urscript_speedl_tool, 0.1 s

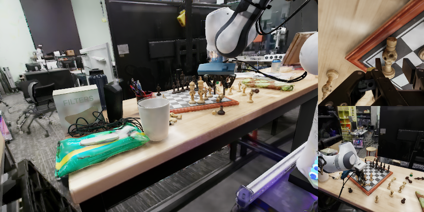R 273 200 725, 17 95 26, -84 0 55, 38. Camera 266, -3 32 95, 100 8 0

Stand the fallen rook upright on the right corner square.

speedl(in_tool([0.007, 0.000, 0.041, 0.00, 0.00, 0.00]), a=5)
rq_move(144)
